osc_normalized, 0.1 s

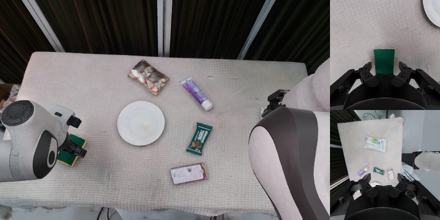R 340 -247 333, 5 0 -100, -100 1 -5, 85. L 347 310 30, -1 0 -100, -35 -94 1, 85. Camera 173 -21 848, 38 2 -92, 6 -100 1

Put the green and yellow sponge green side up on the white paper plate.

[0.000, 0.000, 0.000, 0.000, 0.000, 0.000, -1.00, 0.000, 0.000, 0.000, 0.000, 0.000, 0.000, -0.99]
